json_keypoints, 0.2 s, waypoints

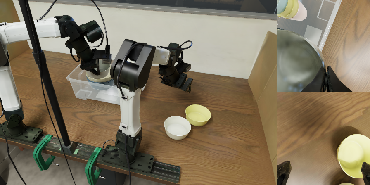R 370 -399 146, 40 -38 -83, -47 -86 17, 93. L 263 -27 231, 28 -22 -94, -92 -33 -20, 4. Camera -438 -412 728, 76 21 -62, 27 -96 1
{"right": {"points": [322.1, -353.3, 246.2, 396.3, -350.5, 136.3, 343.2, -448.1, 155.9]}, "left": {"points": [229.3, -1.2, 343.6, 251.5, -31.5, 228.9, 274.0, -23.5, 233.7]}}

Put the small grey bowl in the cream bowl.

{"right": {"points": [315.4, -387.5, 200.4, 381.6, -396.4, 85.7, 316.4, -485.4, 110.9]}, "left": {"points": [303.8, 10.9, 338.3, 336.3, -14.3, 225.2, 352.8, -3.9, 229.4]}}
